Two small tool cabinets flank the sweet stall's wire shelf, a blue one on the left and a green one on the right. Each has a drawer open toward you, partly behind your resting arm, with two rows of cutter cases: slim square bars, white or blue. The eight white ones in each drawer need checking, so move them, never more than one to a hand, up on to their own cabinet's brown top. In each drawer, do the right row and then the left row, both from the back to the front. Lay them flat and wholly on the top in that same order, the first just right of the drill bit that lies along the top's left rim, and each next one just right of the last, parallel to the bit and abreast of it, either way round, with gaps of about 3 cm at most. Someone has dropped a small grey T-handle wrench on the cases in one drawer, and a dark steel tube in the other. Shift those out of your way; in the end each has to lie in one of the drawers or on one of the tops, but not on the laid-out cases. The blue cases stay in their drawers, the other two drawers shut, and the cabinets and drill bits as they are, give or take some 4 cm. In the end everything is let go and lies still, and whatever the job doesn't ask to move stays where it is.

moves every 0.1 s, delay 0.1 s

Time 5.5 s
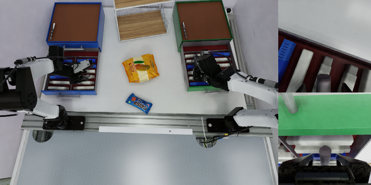C569 R576705361498579561400500497046 L428716355553583520535500406046

R500498504 L500499503
R500499503 L500499503
R500499503 L500499503
R500499503 L500499503
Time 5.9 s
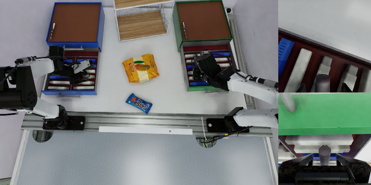C569 R576705361498579562400499497046 L428716355553583519535499406046

L500499503
L500499503
L500499503
L499499503
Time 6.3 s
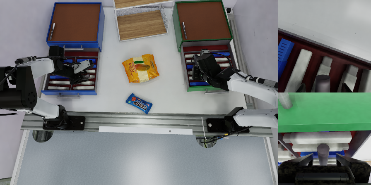C569 R575705362497578563400498497046 L428716355553583519535499406046

R502502499 L498499503
R502501499 L498499502
R501501499 L499499502
R501501499 L499499502
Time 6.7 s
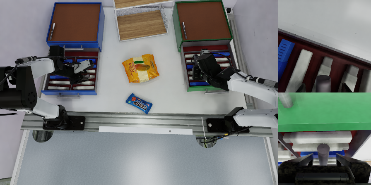C569 R575705362497578563400499496046 L428716355552583519535500406046

R501501499
hold
R501501499499500499464 L500500500500500499461
R501501499499500499464 L500500499500500499461
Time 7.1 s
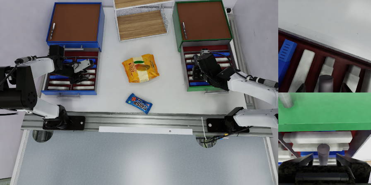C569 R575705362497578563400499496040 L428716356552583520535501406039

R501501499499500499476 L500500499500500499475
R501501499499500500490 L500500499500500499491
R501501499499500500490 L501500498500500499490
R500501499499500500490 L501500498500500499490
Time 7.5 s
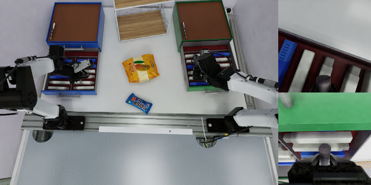C569 R575705362497578563400499496020 L428716356552583520535501406017

L501500498
hold
R501493499 L501493498
R501486499 L501485498
R501468500 L501467500500499500490
R501451502 L501450503500497500490
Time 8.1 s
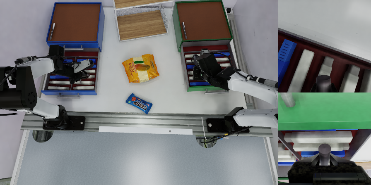C569 R576704361497579561400500496020 L428715355552583519535500406017

R501439515 L499436515502491500490
R501435525505500502490 L498433522500486499490
R504454532504500501490 L496446524497483499490
R505473533 L494459526495483500490
